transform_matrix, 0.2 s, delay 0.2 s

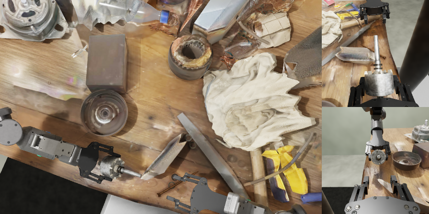R 189 13 142, -5 100 -8, 100 5 0, 43. L 182 179 101, 5 -91 -41, -100 -5 1, 53. Camera 180 46 1026, 20 8 -98, 36 -93 0
right matrix: -0.004 0.999 -0.045 0.189 0.085 0.045 0.995 0.013 0.996 0.000 -0.085 0.142; gripper: 0.043
left matrix: 0.026 -0.999 0.045 0.182 -0.406 -0.052 -0.912 0.179 0.914 0.005 -0.407 0.101; gripper: 0.053

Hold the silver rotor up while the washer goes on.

right gripper: 0.044
left matrix: 0.034 -0.999 0.035 0.180 -0.572 -0.048 -0.819 0.198 0.820 0.008 -0.573 0.094; gripper: 0.033
